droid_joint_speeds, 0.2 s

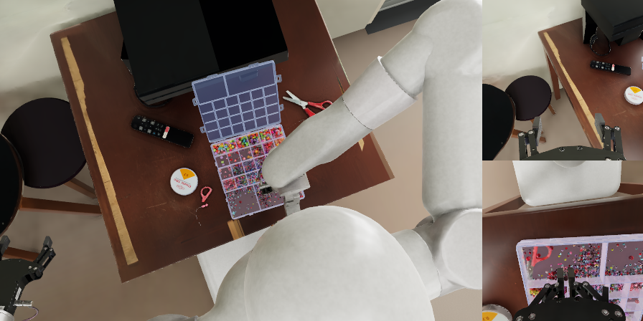R joints 98 19 -132 -123 -2 16 50, 202 -60 37, -3 0 -100, 8 100 0, 5. L joints 52 32 -77 -126 -31 44 -69, 256 433 284, 75 -30 -59, -37 -93 -1, 71. Camera 132 61 1108, 15 -6 -99, -36 -93 0

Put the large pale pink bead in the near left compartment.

[-0.06, -0.15, 0.11, 0.14, 0.07, 0.01, 0.05, 1.00, 0.00, 0.00, 0.00, 0.00, 0.00, 0.00, 0.00, 0.00]
